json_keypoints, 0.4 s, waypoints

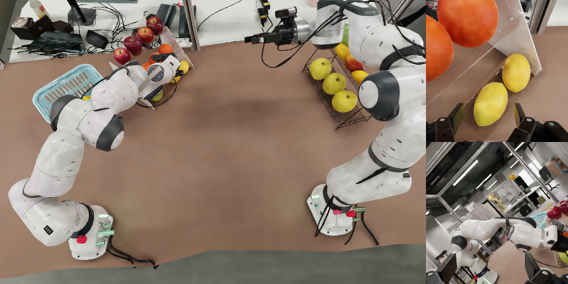R 558 -206 447, -13 99 3, 75 12 -66, 89. L 728 141 82, 61 -8 -79, -3 -100 7, 73. Camera -160 -21 1158, 40 -2 -92, -9 -100 -2
{"right": {"points": [574.0, -325.4, 443.3, 517.5, -212.9, 482.6, 599.1, -200.0, 410.9]}, "left": {"points": [654.7, 150.6, 176.2, 726.7, 95.2, 85.1, 729.9, 187.5, 78.6]}}

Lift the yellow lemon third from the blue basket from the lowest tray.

{"right": {"points": [574.3, -325.3, 443.2, 517.8, -212.9, 482.2, 599.2, -200.0, 410.8]}, "left": {"points": [682.6, 148.0, 135.4, 754.3, 92.1, 44.5, 757.8, 183.8, 37.5]}}
